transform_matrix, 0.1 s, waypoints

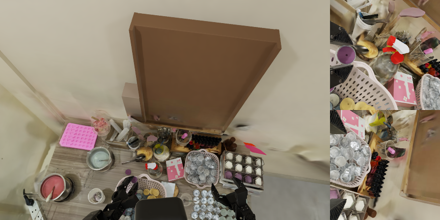R 277 -315 238, 80 25 -54, 29 -96 -1, 108. L 275 137 160, 74 -33 -59, -66 -52 -54, 38. Camera 62 -4 1375, 47 -2 -88, 0 -100 2
right matrix: 0.519 0.290 0.804 0.277 0.148 -0.957 0.249 -0.315 0.842 -0.010 -0.540 0.238; gripper: 0.108
left matrix: 0.129 -0.664 0.736 0.275 -0.791 -0.517 -0.328 0.137 0.598 -0.540 -0.592 0.160; gripper: 0.038

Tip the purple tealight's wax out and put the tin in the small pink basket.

left matrix: -0.188 -0.698 0.691 0.314 -0.956 -0.030 -0.290 0.147 0.223 -0.715 -0.662 0.170; gripper: 0.033
